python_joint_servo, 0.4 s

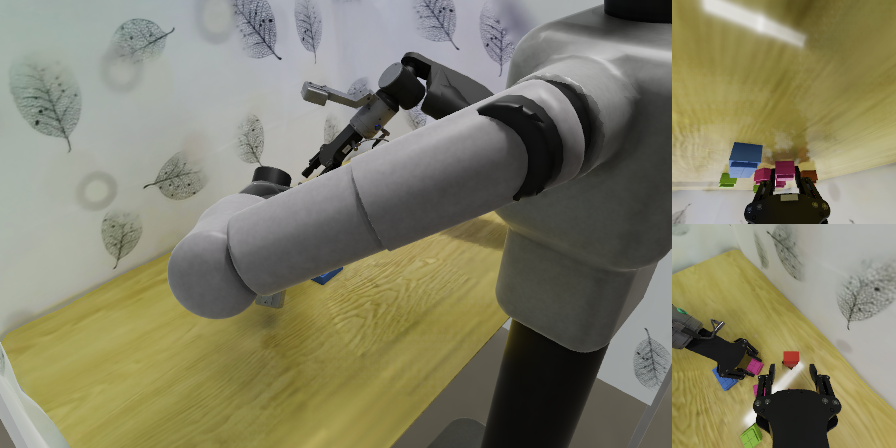R joints 32 15 -25 -85 -12 53 55, 542 -22 118, 39 57 -73, 82 -57 0, 58. L joints -55 40 82 -85 128 -32 16, 475 49 21, 32 -56 -76, 87 50 0, 31. Camera -182 620 632, 60 -59 -54, -70 -71 0
right.servo_j([0.562, 0.266, -0.431, -1.477, -0.209, 0.918, 0.968])
right.gripper.move(0.058)
left.servo_j([-0.960, 0.706, 1.429, -1.485, 2.239, -0.558, 0.272])
left.gripper.move(0.031)

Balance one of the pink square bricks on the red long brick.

left.servo_j([-0.995, 0.762, 1.402, -1.577, 2.205, -0.626, 0.272])
left.gripper.move(0.026)
